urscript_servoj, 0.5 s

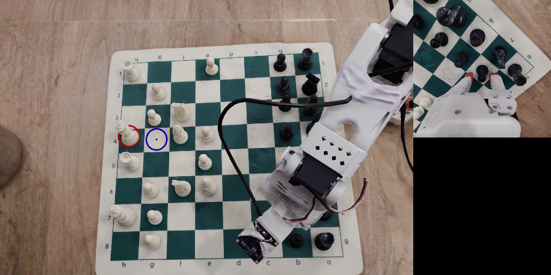R joints -52 16 7 68 81, 133 170 33, 2 -2 -100, -63 77 -2, 24. Camera 201 262 558, 8 -35 -93, -100 3 -10
servoj([-0.9003, 0.2777, 0.1197, 1.1788, 1.4069])
rq_move(203)

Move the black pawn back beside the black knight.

servoj([-1.0976, 0.0498, 0.0690, 1.4501, 1.4246])
rq_move(200)
